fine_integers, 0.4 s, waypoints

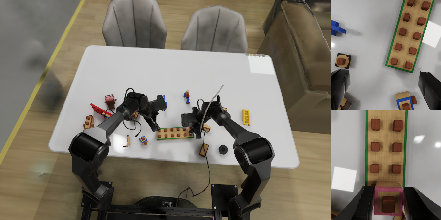R 332 -85 67, 3 26 -96, 99 13 7, 30. L 336 91 120, 15 -27 -95, -93 -35 -5, 79. Camera -101 13 960, 51 4 -86, 7 -100 0
33179,-8465,6663,-19463,-22465,-3277,3043,33628,9096,11954,24397,-17037,4249,7890

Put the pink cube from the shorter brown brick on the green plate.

31199,-8723,6622,-19155,-22092,-2535,0,33640,9088,11937,24390,-17046,4225,7966
